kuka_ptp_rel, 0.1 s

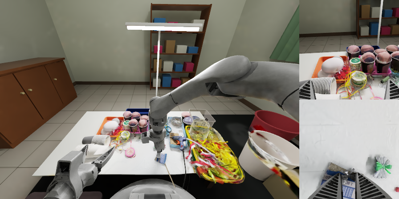R joints 51 -5 -131 -90 81 -53 15, 438 -37 21, 4 -8 -100, 100 0 4, 23. L joints 125 -16 -7 -163 6 17 -20, 339 257 226, 93 -2 -36, -3 -100 -3, 119. Base. Camera 34 25 673, 86 0 -50, 0 -100 1

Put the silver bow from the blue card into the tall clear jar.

R: PTP_REL {A1 0.09, A2 -0.07, A3 -0.08, A4 -0.18, A5 -0.14, A6 0.11, A7 -0.10}
R: GRIP(14.3)
